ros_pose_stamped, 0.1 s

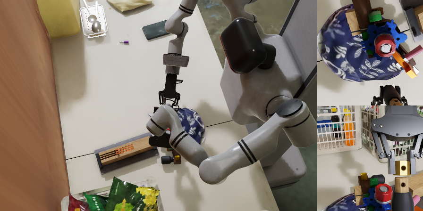R 264 -89 81, 30 82 -49, 94 -34 1, 29. L 281 -44 157, -19 -51 -84, 94 -34 -1, 23. Camera 436 542 1385, -9 -44 -89, -98 21 0
right_pose: {position: {x: 0.2644, y: -0.0890, z: 0.0814}, orientation: {x: -0.707, y: -0.498, z: -0.413, w: 0.287}}
right_gripper: {position: 0.0287}
left_pose: {position: {x: 0.2808, y: -0.0438, z: 0.1572}, orientation: {x: 0.783, y: 0.553, z: -0.236, w: 0.161}}
left_gripper: {position: 0.0228}

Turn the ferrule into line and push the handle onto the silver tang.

right_pose: {position: {x: 0.2643, y: -0.0890, z: 0.0814}, orientation: {x: -0.707, y: -0.498, z: -0.413, w: 0.286}}
right_gripper: {position: 0.0000}
left_pose: {position: {x: 0.2808, y: -0.0444, z: 0.1543}, orientation: {x: 0.783, y: 0.553, z: -0.235, w: 0.161}}
left_gripper: {position: 0.0000}
